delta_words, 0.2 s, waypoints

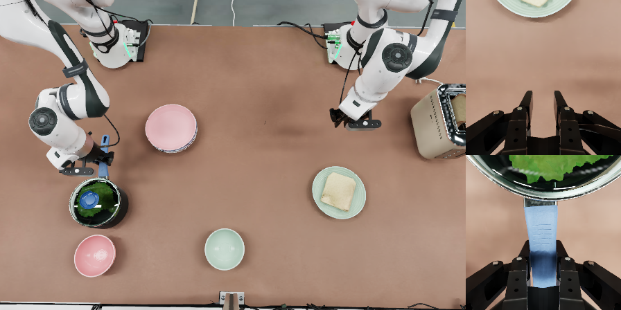R -472 976 312, 0 100 1, -100 0 -1, 28. L 378 879 424, 0 100 0, -100 0 0, 28. Camera 1055, 0 94 33, 100 0 0

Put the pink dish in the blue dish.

R left 25 up 1 away 2 tipnear 1 ccw 10 close 28 L right 0 close 1
